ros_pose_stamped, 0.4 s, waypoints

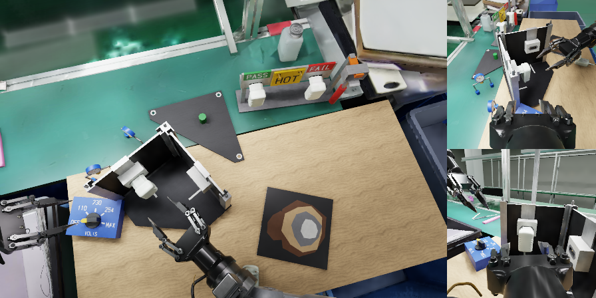R 382 261 131, 47 85 -24, 88 -46 7, 59. L 332 433 176, 42 -57 -70, -81 -59 0, 48. Camera 363 114 768, 28 7 -96, 23 -97 0
right_pose: {position: {x: 0.3820, y: 0.2610, z: 0.1309}, orientation: {x: -0.661, y: -0.428, z: -0.542, w: 0.294}}
right_gripper: {position: 0.0589}
left_pose: {position: {x: 0.3321, y: 0.4330, z: 0.1757}, orientation: {x: 0.823, y: -0.418, z: 0.344, w: 0.173}}
left_gripper: {position: 0.0477}

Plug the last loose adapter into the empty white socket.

right_pose: {position: {x: 0.3547, y: 0.2104, z: 0.1229}, orientation: {x: -0.576, y: -0.618, z: -0.466, w: 0.263}}
right_gripper: {position: 0.0604}
left_pose: {position: {x: 0.3322, y: 0.4330, z: 0.1758}, orientation: {x: 0.823, y: -0.418, z: 0.344, w: 0.172}}
left_gripper: {position: 0.0480}
